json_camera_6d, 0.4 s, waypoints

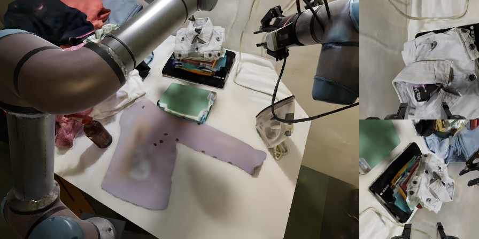R 248 -251 621, -25 -25 94, -34 -88 -33, 32. L 58 -424 810, 27 17 95, -39 92 -5, 43. Camera 764, -9 -51 -85
{"right": {"position": [0.248, -0.251, 0.621], "rotation": [-0.906, 0.399, -0.141, -0.339, -0.883, -0.325], "gripper": 0.032}, "left": {"position": [0.058, -0.424, 0.810], "rotation": [0.879, 0.360, -0.312, -0.394, 0.918, -0.050], "gripper": 0.043}}

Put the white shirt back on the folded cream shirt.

{"right": {"position": [0.247, -0.251, 0.621], "rotation": [-0.906, 0.401, -0.135, -0.342, -0.882, -0.326], "gripper": 0.032}, "left": {"position": [0.023, -0.383, 0.729], "rotation": [0.879, 0.360, -0.312, -0.358, 0.931, 0.064], "gripper": 0.043}}
